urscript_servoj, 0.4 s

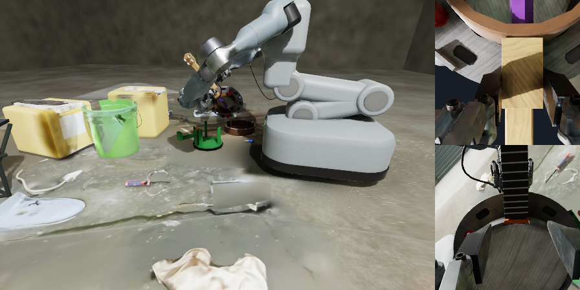R joints -37 20 -18 84 64 -18 -75, 364 -201 387, -3 95 -30, 79 -16 -60, 54. L joints 6 -51 69 -76 95 2 -60, 360 -81 349, -23 -97 -4, 79 -16 -60, 30. Camera 43 1275 603, 20 -89 -40, -98 -22 0
servoj([-0.6471, 0.3553, -0.3214, 1.4747, 1.1163, -0.3055, -1.3174]) # right
rq_move(120) # right
servoj([0.1098, -0.8906, 1.2114, -1.3250, 1.6584, 0.0417, -1.0511]) # left
rq_move(180) # left

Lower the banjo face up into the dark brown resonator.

servoj([-0.6540, 0.3911, -0.3339, 1.5297, 1.1136, -0.3278, -1.2295]) # right
rq_move(118) # right
servoj([0.1116, -0.8893, 1.2115, -1.3280, 1.6581, 0.0436, -1.0523]) # left
rq_move(255) # left
